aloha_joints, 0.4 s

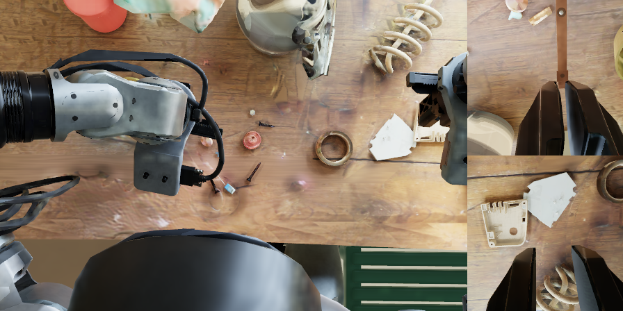R joints -90 -79 81 14 0 -75 77, 216 -216 142, -19 0 -98, 4 100 0, 19. L joints -106 56 -107 -27 20 -11 -60, 220 70 81, 14 -2 -99, 14 99 0, 4. Camera 141 -4 705, 4 1 -100, 5 -100 -1
[-1.842, 0.984, -1.860, -0.469, 0.343, -0.185, -1.053, 0.05, -1.565, -1.370, 1.421, 0.247, 0.001, -1.318, 1.336, 0.23]

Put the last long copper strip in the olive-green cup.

[-1.849, 0.985, -1.862, -0.468, 0.350, -0.195, -1.050, 0.00, -1.565, -1.370, 1.421, 0.247, 0.001, -1.318, 1.336, 0.22]
